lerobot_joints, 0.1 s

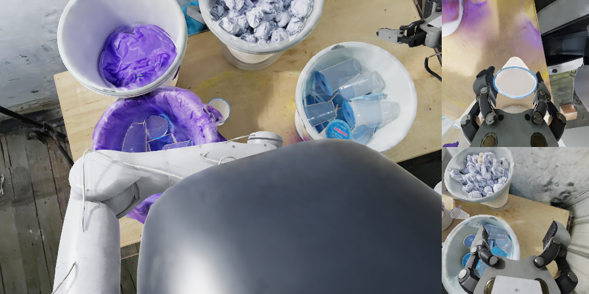R joints -78 -45 123 -106 -22 -26 79, 455 -445 329, 75 32 -58, 38 -93 -2, 121. L joints 21 -92 9 -90 33 -15 -69, 208 -134 70, -7 -20 -98, -94 35 0, 75. Camera 177 17 957, 15 -4 -99, -24 -97 0
{"right_j1.pos": -78.1, "right_j2.pos": -44.5, "right_j3.pos": 123.0, "right_j4.pos": -105.8, "right_j5.pos": -21.8, "right_j6.pos": -26.3, "right_j7.pos": 79.0, "right_grip.pos": 100, "left_j1.pos": 21.1, "left_j2.pos": -91.5, "left_j3.pos": 8.7, "left_j4.pos": -89.8, "left_j5.pos": 33.5, "left_j6.pos": -15.0, "left_j7.pos": -68.8, "left_grip.pos": 62}

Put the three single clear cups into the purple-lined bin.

{"right_j1.pos": -78.1, "right_j2.pos": -44.5, "right_j3.pos": 123.0, "right_j4.pos": -105.8, "right_j5.pos": -21.8, "right_j6.pos": -26.3, "right_j7.pos": 79.0, "right_grip.pos": 100, "left_j1.pos": 21.1, "left_j2.pos": -91.5, "left_j3.pos": 8.7, "left_j4.pos": -89.8, "left_j5.pos": 33.5, "left_j6.pos": -15.0, "left_j7.pos": -68.8, "left_grip.pos": 57}
